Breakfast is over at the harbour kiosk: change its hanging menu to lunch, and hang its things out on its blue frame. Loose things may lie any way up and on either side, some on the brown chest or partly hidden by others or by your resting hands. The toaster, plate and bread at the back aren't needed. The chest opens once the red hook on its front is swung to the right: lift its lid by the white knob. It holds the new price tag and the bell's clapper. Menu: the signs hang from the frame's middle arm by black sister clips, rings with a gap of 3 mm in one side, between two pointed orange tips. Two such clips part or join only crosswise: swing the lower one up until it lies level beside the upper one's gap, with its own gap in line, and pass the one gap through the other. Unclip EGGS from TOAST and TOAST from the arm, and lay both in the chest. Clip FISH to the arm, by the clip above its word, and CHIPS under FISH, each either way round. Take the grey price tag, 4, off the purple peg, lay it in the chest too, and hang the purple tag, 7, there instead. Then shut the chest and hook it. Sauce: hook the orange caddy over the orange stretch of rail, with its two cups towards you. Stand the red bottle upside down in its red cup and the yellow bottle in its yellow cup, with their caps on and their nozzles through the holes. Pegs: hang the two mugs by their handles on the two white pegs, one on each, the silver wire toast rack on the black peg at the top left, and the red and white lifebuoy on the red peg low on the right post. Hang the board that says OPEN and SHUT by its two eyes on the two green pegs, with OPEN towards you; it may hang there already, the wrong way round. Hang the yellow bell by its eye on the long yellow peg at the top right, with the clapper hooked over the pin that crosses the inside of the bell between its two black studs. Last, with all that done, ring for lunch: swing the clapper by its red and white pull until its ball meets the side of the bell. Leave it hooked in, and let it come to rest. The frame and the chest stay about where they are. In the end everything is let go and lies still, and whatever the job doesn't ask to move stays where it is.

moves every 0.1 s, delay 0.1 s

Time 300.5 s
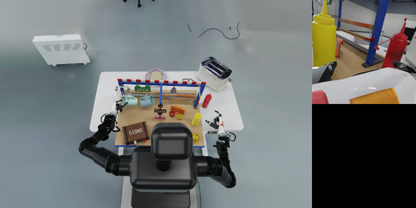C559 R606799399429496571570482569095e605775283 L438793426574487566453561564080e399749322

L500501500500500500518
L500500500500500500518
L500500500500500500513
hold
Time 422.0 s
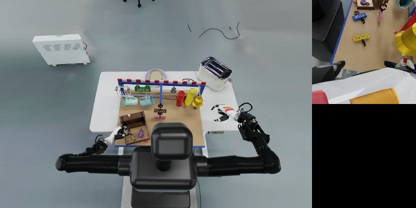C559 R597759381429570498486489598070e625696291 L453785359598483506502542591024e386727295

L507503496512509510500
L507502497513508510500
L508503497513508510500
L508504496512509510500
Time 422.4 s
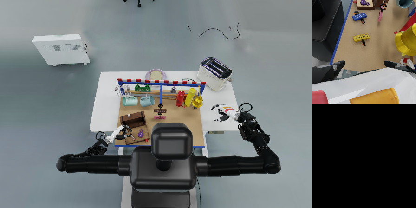C559 R597759381429570498486489598070e625696291 L457786357600499491509524597024e386729295

L507505497512510510500
L506506497512510510500e501508498
L506508497512509510500e501509498
L505509497511509510500
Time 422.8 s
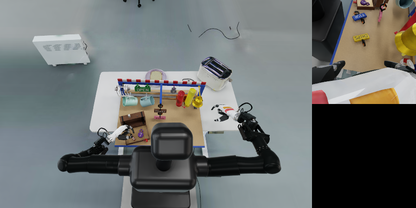C559 R597759381429570498486489598070e625696291 L460789355595520477522507597024e386731296

L504509498511509510500
L504509498511510510500
L503511498511510511500
L502511499511510511500
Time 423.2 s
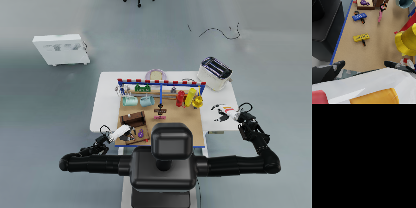C559 R597759381429570498486489598070e625696291 L462792354588537469535497594024e387733297

L501512500510510511500
L500512501510510511500
L499513501510510511500
L498514502510510512500
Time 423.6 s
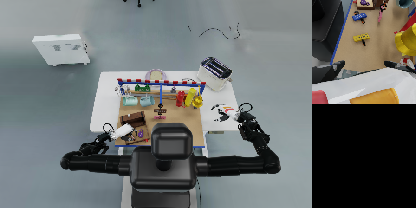C559 R597759381429570498486489598070e625696291 L462797354574556463550489586024e387734300

L496514503510510512500
L495514504509510512500
L493514506509509513500
L491514507509509513500
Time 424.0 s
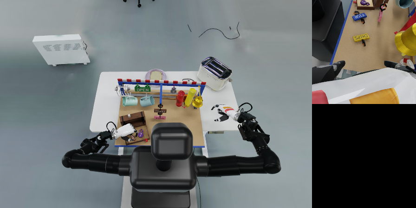C559 R597759381429570498486489598070e625696291 L460803355556574463565488575024e388736302

L489514508508509513500
L489513508507508513500
L493508506505505508500
L494506505503504506500
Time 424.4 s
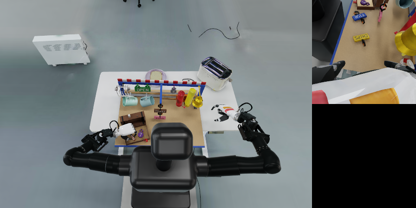C559 R597759381429570498486489598070e625696291 L456809359536587467576493565024e388736305

L493506505503504506500
L494505505503504506500
L495505504502503505500
L497503502501501503500
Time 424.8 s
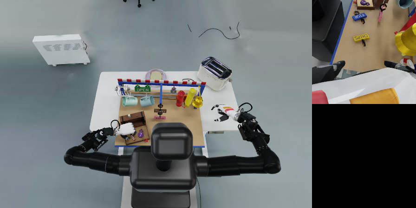C559 R597759381429570498486489598070e625696291 L454811361527591469580497560024e388736307

L496503501501501503500
L495504502502502504500
L495504503502503504500
L495504503501502504500e501494508
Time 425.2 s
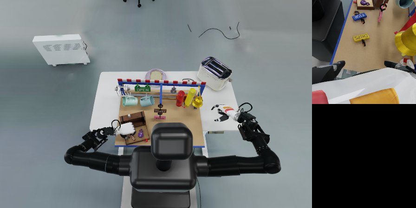C559 R597759381429570498486489598070e625696291 L452812362523593471581499558024e389736307

L497503501e500493507
L498500501
hold
hold
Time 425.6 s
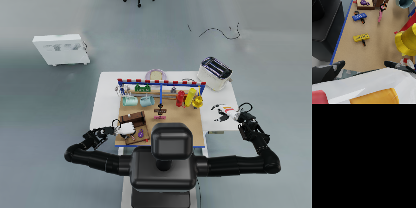C559 R597759381429570498486489598070e625696291 L452812362520594471582500557024e389735310

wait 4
L501506502
L502511504
L502508503
L502507503
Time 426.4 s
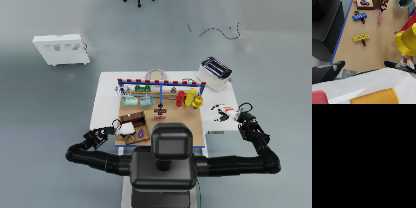C559 R597759381429570498486489598070e625696291 L452815363520594471582501558024e390737311

L502508503
L502508503e503501509
L502505502e502498509
L502505503
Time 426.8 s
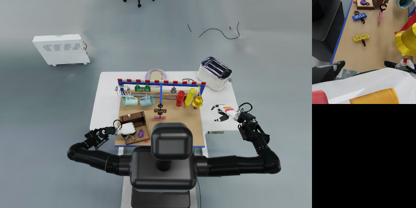C559 R597759381429570498486489598070e625696291 L452818364520594471582501558024e390738312

L502506503
L502507502
L501504501
hold
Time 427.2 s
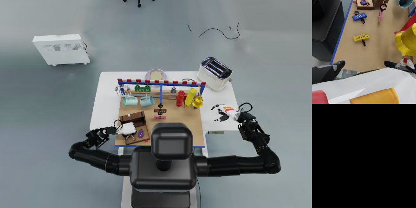C559 R597759381429570498486489598070e625696291 L453820366520594471582501558024e391739314

hold
hold
hold
L501501500500501500473
L501500500500501500473
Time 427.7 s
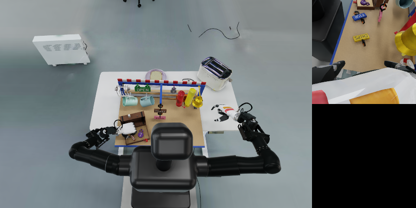C559 R597759381429570498486489598070e625696291 L453820365520594471582501557011e391739314

L500500500500500500494
L500500500500500500494
L500500500500500500494
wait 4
L500492496
L500483492
L500483492
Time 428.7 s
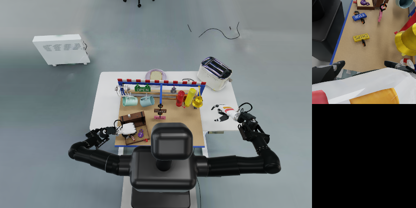C559 R597759381429570498486489598070e625696291 L453817364520594470582501557011e391738313

L500486494
L500492497
L499497500
hold
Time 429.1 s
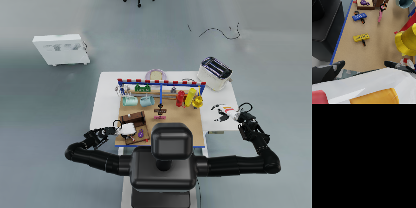C559 R597759381429570498486489598070e625696291 L453814362519594471582501557011e389734311

hold
R494500498497500504465 L511491501503503500494
R488501497493500508465 L522482501507507499494
R486502497491500509486 L529477502508509498494
